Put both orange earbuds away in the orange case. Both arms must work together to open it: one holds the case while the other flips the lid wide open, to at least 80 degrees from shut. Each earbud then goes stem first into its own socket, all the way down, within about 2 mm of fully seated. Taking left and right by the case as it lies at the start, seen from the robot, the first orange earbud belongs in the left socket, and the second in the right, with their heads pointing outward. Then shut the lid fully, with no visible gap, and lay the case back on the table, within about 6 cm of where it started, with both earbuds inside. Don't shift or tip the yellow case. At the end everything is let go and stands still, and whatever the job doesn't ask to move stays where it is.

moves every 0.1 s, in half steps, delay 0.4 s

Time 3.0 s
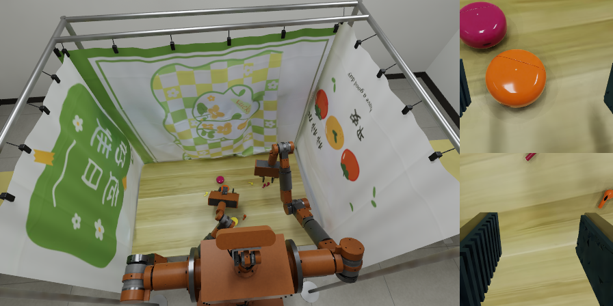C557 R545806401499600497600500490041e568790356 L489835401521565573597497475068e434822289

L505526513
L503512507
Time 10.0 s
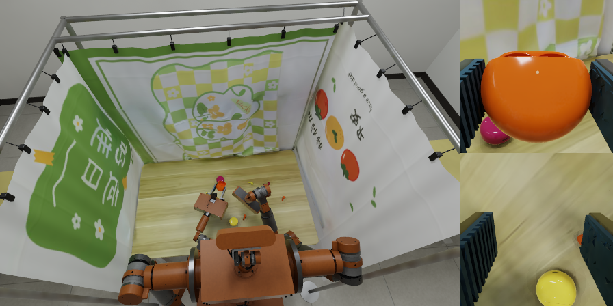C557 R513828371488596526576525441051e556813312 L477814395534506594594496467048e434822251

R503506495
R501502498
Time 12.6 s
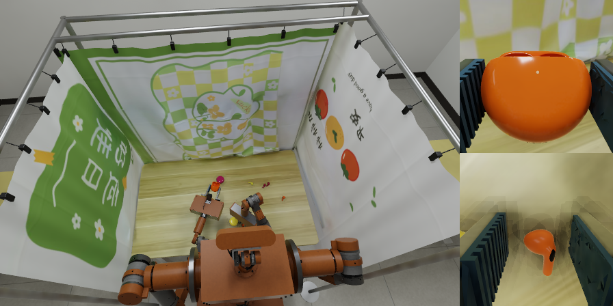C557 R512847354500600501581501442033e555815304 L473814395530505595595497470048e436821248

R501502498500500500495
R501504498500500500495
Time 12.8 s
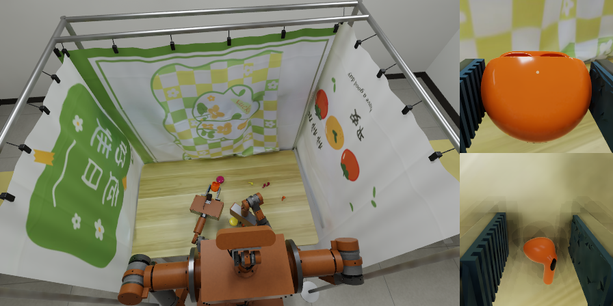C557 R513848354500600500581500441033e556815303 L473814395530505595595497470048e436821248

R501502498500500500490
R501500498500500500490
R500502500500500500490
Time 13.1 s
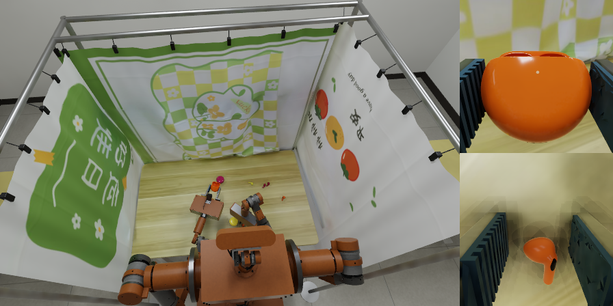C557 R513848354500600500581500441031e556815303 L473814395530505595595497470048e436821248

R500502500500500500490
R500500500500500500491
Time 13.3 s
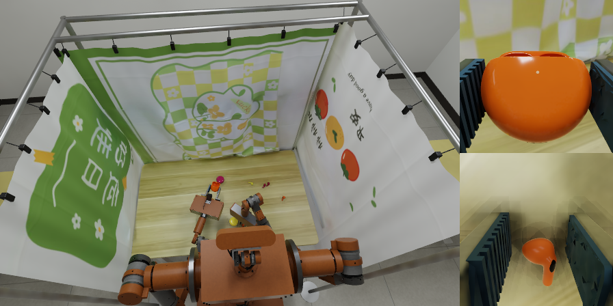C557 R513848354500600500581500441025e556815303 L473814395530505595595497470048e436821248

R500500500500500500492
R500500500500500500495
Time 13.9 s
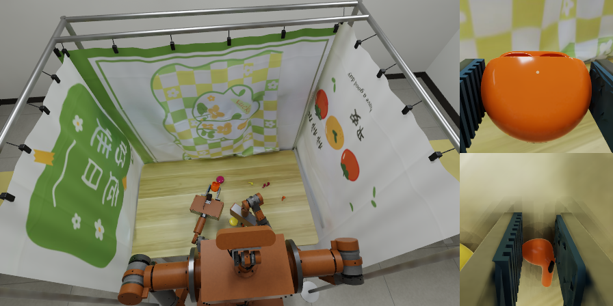C557 R513849354500600500581500441016e556815303 L473814395530505595595497470048e436821248

R517414585510504490500
R519422603511504488500
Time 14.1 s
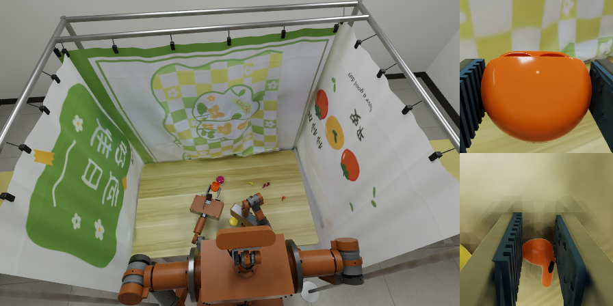C557 R514843354501600500581499441017e554814307 L473814395530505595595497470048e436821248

R523428611512504486500 L520500502500506500490
R525432612513504485500 L544500503500514500490
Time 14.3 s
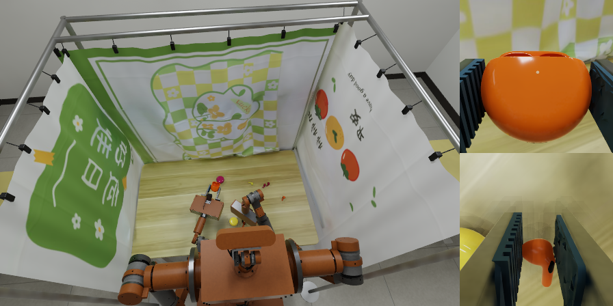C557 R515834361504600502579498439017e552810315 L473814395530505595595497470048e436821248

R525434612513504485500 L578498507500526500490
R522434612511504484500 L606500508500538500490
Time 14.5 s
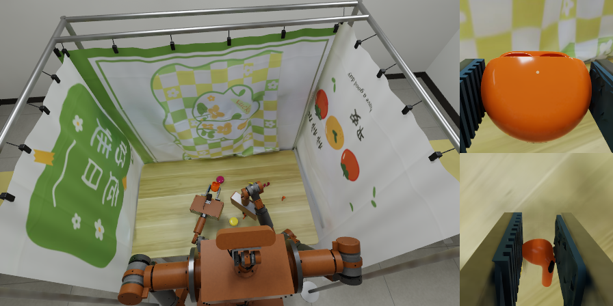C557 R517826372509599507578497438017e550804326 L474814395531505595595497469048e436821249

R516434611511506484500 L612496509502540501490
R510434609511506484500 L611496508503540502490
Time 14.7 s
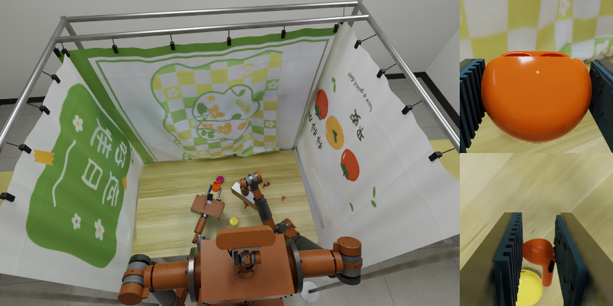C557 R520819384515598511577495436017e550798336 L480814396537505593593496463048e432822253

R480460564509502487500 L582496508502530501490
R451486522507502490500 L553498507502518501490
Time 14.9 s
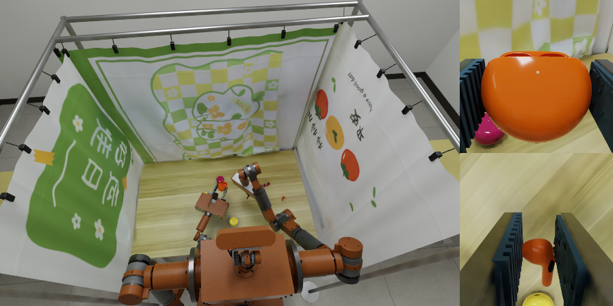C557 R522814393520597513576493435017e550792343 L490814396548505588588495453048e425824260

R457502499 L527498504502510501490
R477510494 L504498501
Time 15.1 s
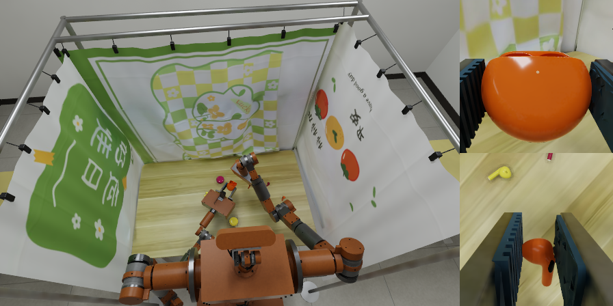C557 R524807405527595516574491433017e549785350 L502814397561505579580496440048e417826272

R486510495
R489510495
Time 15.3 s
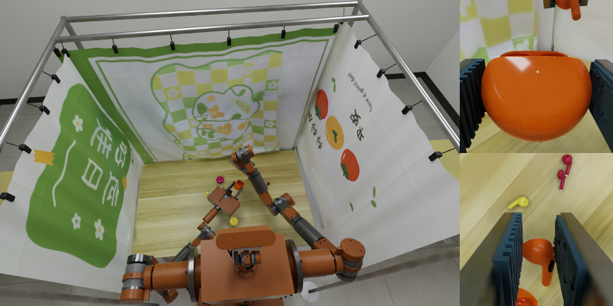C557 R518806408531593519573490432017e545779352 L509814398567505574575497433048e413826280

R492506497
hold
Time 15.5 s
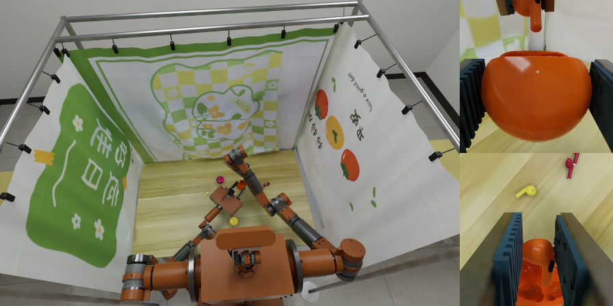C557 R516806408531593519573490432017e543778351 L509814398567505574574497433048e413825281

hold
hold
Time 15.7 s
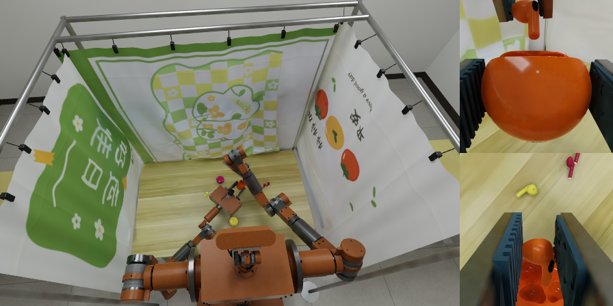C557 R515807408531593519573490432017e543778351 L509814398567505574574497433048e413825281

R498504496
R493510493
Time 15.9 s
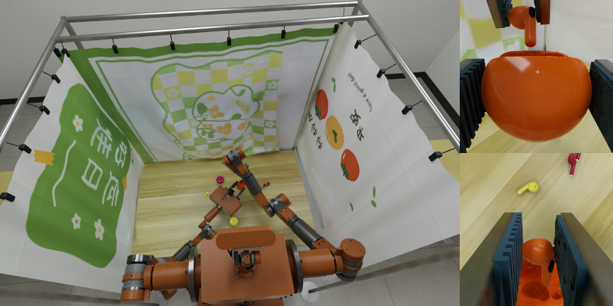C557 R515807407531593519573490432017e543778350 L509814398567505574574497433048e413825281

R491514492
R493512493
R494510491
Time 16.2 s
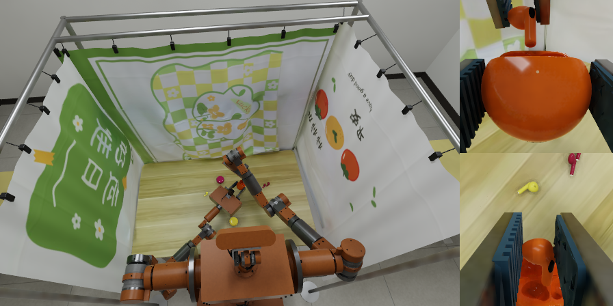C557 R515808407531593519572490432017e542779350 L509814398567505574574497433048e413825281

R496510492
R495504494
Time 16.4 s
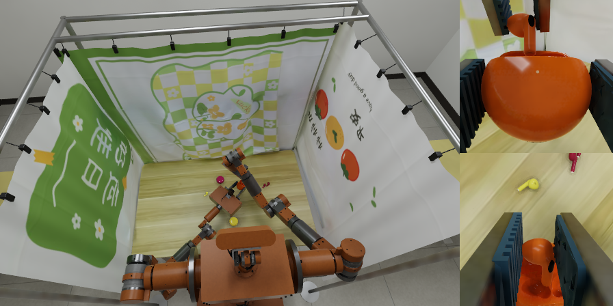C557 R513809406531593519573490432017e542779349 L509814398567505574574497433048e413825281

R493500493
R493498493
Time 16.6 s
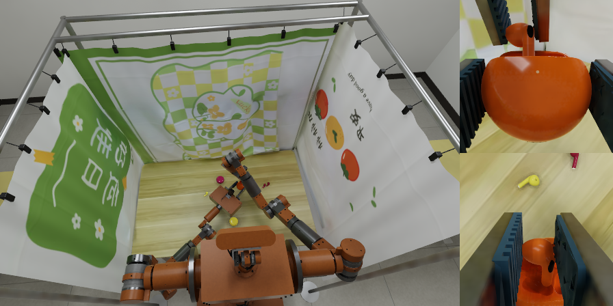C557 R513810405531593519572490432017e542780348 L509814398567505574574497433048e413825281

R493496493
R495498494
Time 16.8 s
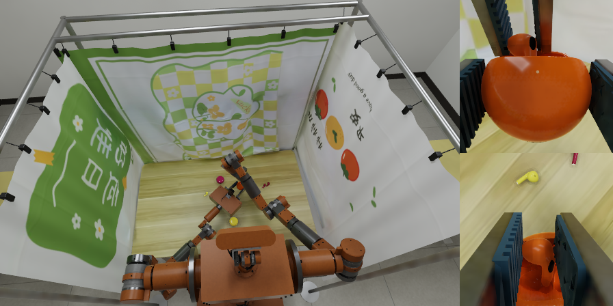C557 R512811405531593519572490432017e541780348 L509814398567505574574497433048e413825281

R496502495
R498502496
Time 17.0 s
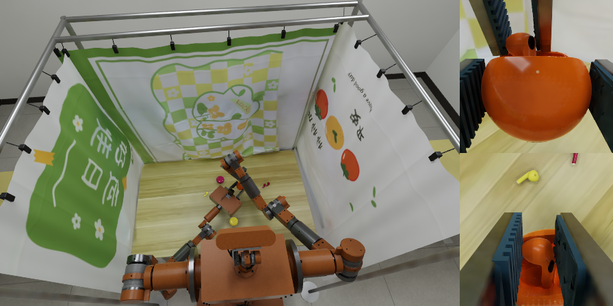C557 R512811404532593520572490432017e541780347 L509814398567505574574497433048e412825281

hold
hold
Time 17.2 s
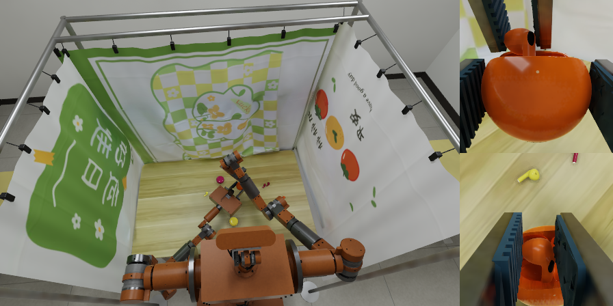C557 R511811404532593520572490432017e541780347 L509814398567506574574497433048e412825281

hold
R496504499
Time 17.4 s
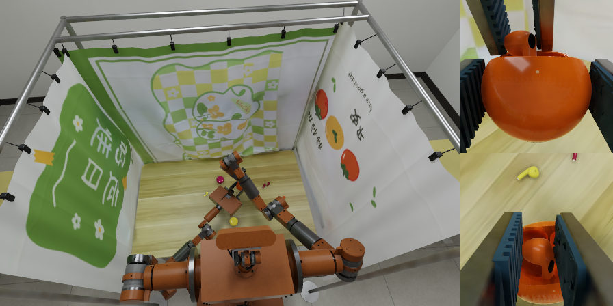C557 R511811404532593520572490432017e540780347 L509814398567506574574497433048e412825281

R492508497
R492506497
R495506497
R497504498
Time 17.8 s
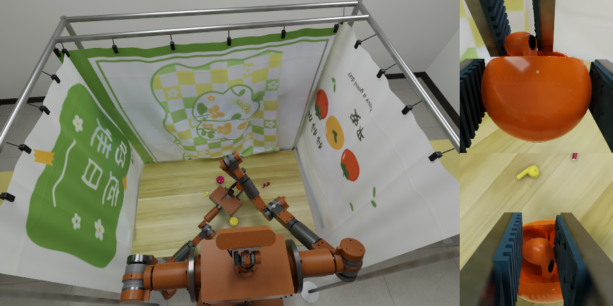C557 R511811403532593520572490432017e540780347 L509814398567505574574497433048e412825281

hold
R500500500500500500514
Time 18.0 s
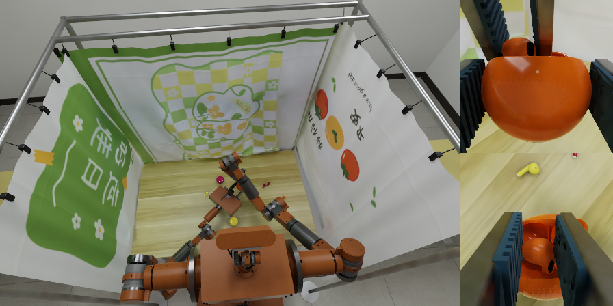C557 R510812403532593519572490432017e540781346 L509814398567505574574497433048e412825281

R500498500500500500506
hold
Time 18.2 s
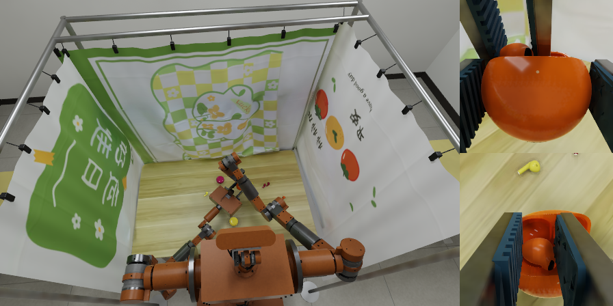C557 R510812403531593519572490432017e540781346 L509814398567505574574497433048e412825281

hold
hold
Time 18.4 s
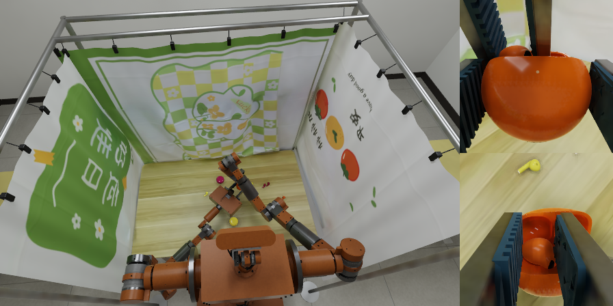C557 R510812403531593519572490432023e540781346 L509814398567505574574497433048e412825281

hold
R509482508499498502500
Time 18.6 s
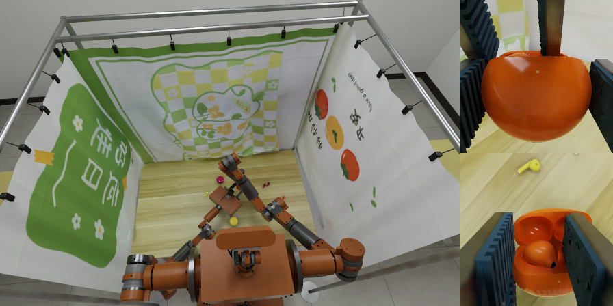C557 R510812403531593519572490432023e540781346 L509814398567505574574497433048e412825281

R518464517
R543456529496486512500
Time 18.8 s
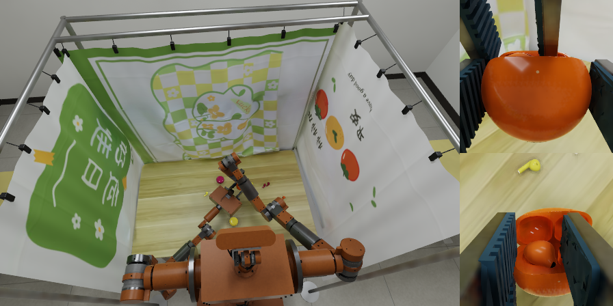C557 R510812403531593519572490432023e540780346 L509814398567505574574497433048e412825281

R566456538492472522500
R578478517494478523500
R578496493495486521500
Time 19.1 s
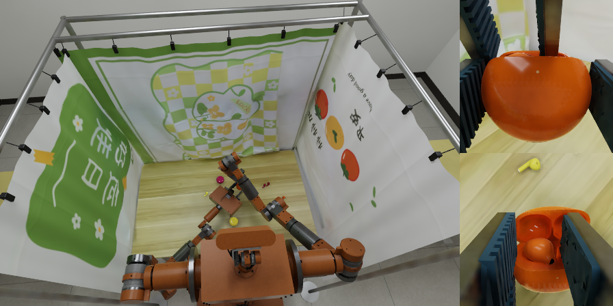C557 R512808404528594519575491435023e542780349 L509814398567505574574497433048e412825281

R585540478495506507500
R596576474497524493500
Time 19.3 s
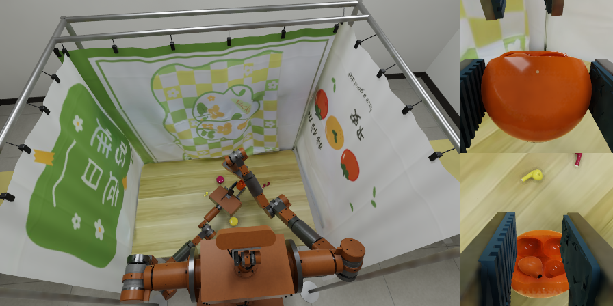C557 R517804407521596519581494441023e547781352 L509814398567505574574497433048e412825281

R601584470493514495528
R605582470490504500528
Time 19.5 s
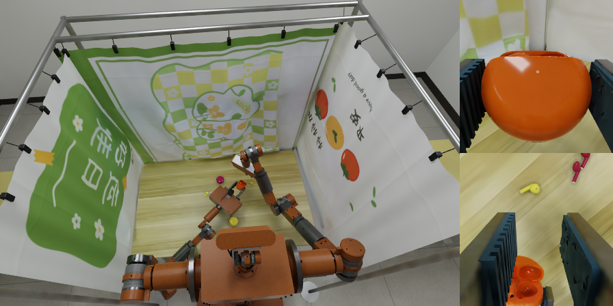C557 R525803407511598518584500446023e554786353 L509814398567505574574497433048e412825281

R609574475488490506518e579560460
R610564481487476513506e587552465
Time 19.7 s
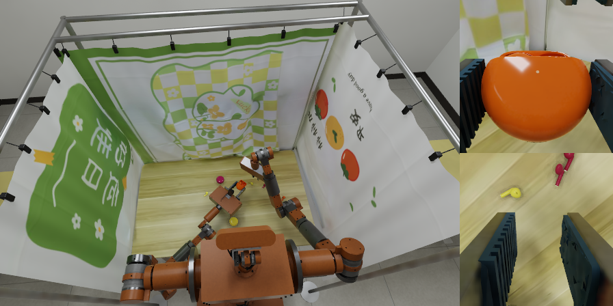C557 R538813403514598515579498439028e563794349 L509814398567505574574497433048e412825281

R605558485485472514500
R600554486484470513500
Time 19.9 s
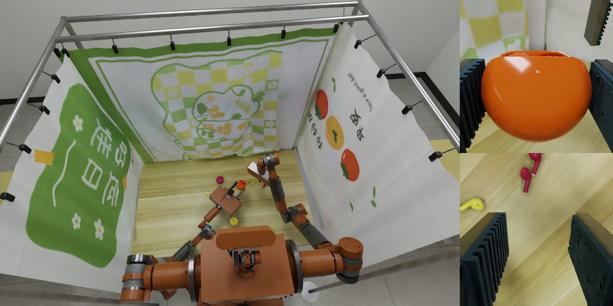C557 R547819401515598513578496438045e569800346 L509814398567505574574497433048e412825281

R569546492489480509500
R539538496494490505500
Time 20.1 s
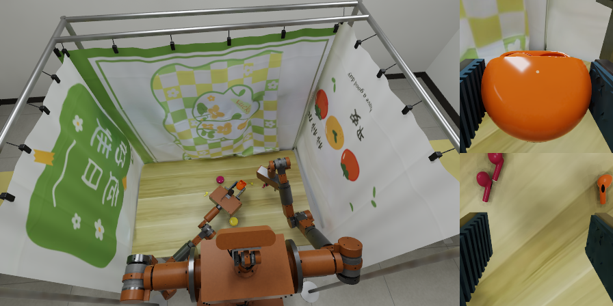C557 R558826398509599508584497446051e578805343 L509814398567505574574497433048e412825281

R515520496496494502500
R507506497
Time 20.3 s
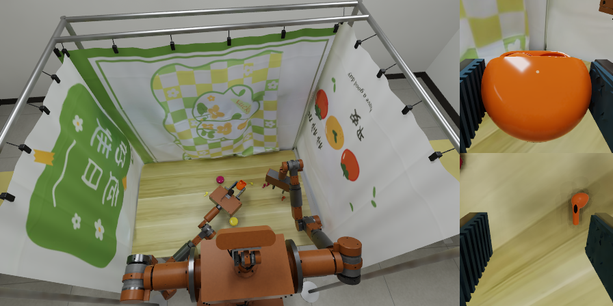C557 R568832397502600503591499458051e587808340 L509814398567505574574497433048e412825281

hold
hold
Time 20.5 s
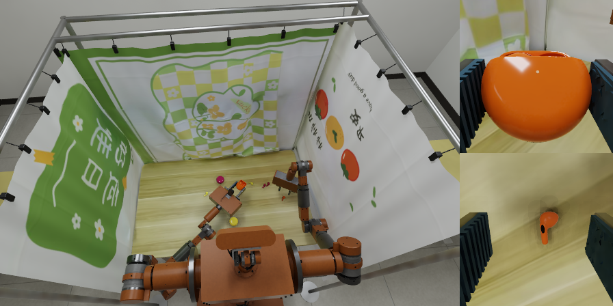C557 R573836397500600501592500461051e592810339 L509814398567505574574497433048e412825281

R503516499500494500495
R506532499500488500495
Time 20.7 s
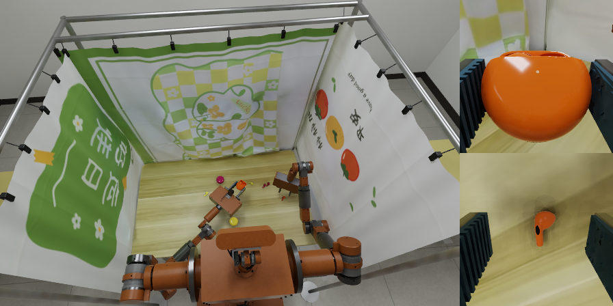C557 R573837396500600500592500462051e592810338 L509814398567505574574497433048e412825281

R505546496500488500490
R505554496500492500490
R503538495498496499490
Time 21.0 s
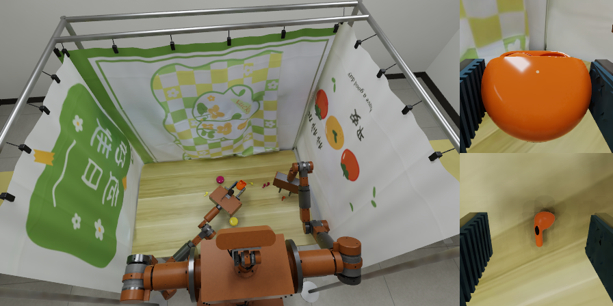C557 R573838397500600501593501463049e593811337 L509814398567505574574497433048e412825281

R501522496498498499490
R501510498500500500494
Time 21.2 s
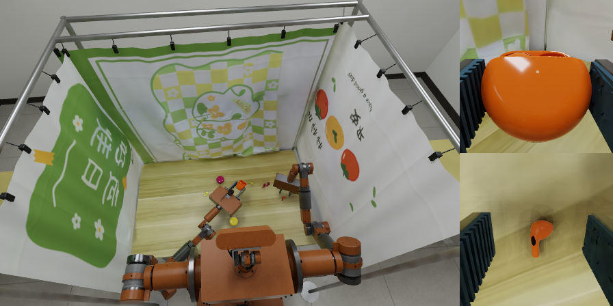C557 R574842397499600501595501467044e594812335 L509814398567505574574497433048e412825281

hold
hold
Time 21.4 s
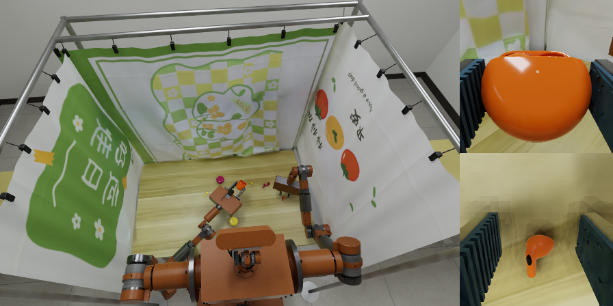C557 R574848396500600500595500469036e595814333 L509814398567505574574497433048e412825281

hold
R498500499500500500495
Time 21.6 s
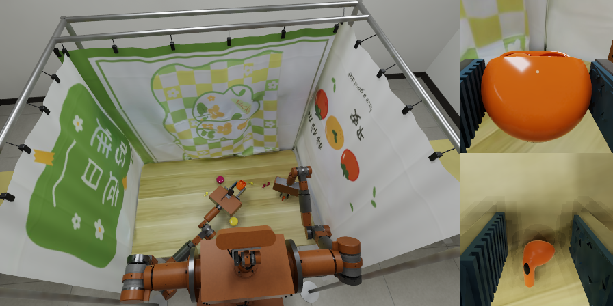C557 R574848396500600500595500469033e595814332 L509814398567505574574497433048e412825281

R498500496500500500495
R499500497500500500490
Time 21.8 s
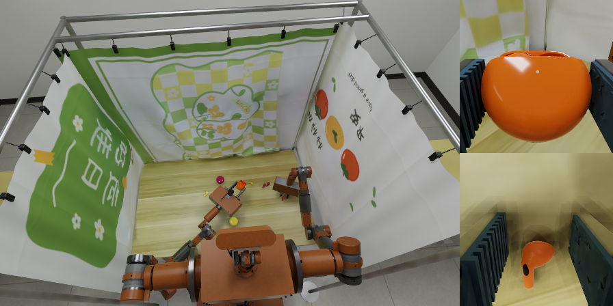C557 R574848396500600500595500469033e595814332 L509814398567505574574497433048e412825281

R498502499500500500490
R498500499500500500490
R500500500500500500490
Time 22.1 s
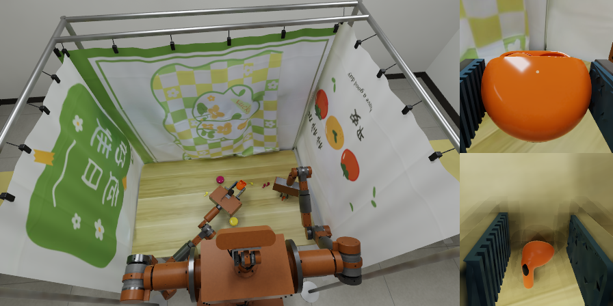C557 R574849396500600500595500469027e595814332 L509814398567505574574497433048e412825281

R500500500500500500491
R500500500500500500492
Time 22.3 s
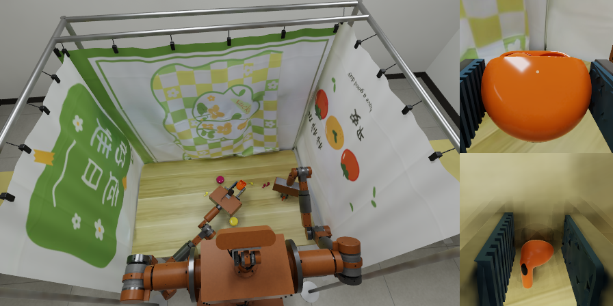C557 R574849396500600500595500469020e595814332 L509814398567505574574497433048e412825281

R500500500500500500495
R500480500500500500495
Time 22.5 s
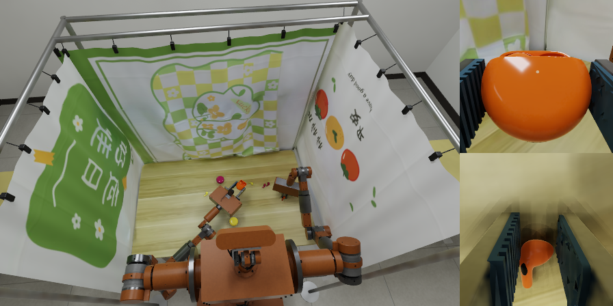C557 R574849396500600500595500469016e595814332 L509814398567505574574497433048e412825281

R500460500500500500505
R477432509504504498500
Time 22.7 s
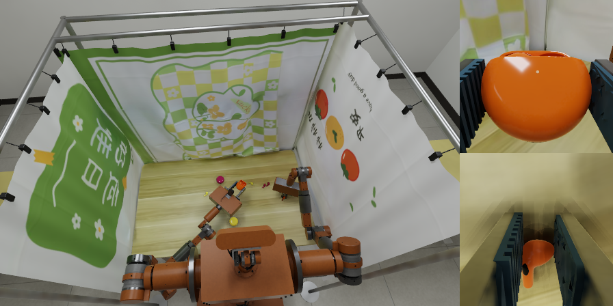C557 R574849396500600500595500469016e595814332 L509814398567505574574497433048e412825281

R455412515508510496500
R430412525515514493500
